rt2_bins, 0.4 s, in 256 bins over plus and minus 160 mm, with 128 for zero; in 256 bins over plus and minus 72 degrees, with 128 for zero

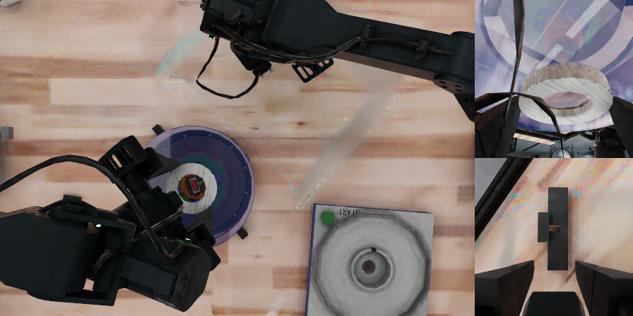R 231 -71 54, 43 -10 -90, -73 -62 -28, 40. L -36 64 198, 28 -41 -87, 82 57 0, 66. Camera 4 6 856, 0 0 -100, 1 -100 0

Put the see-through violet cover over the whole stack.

0 128 128 128 128 128 128 129 129 128 113 128 128 128 175
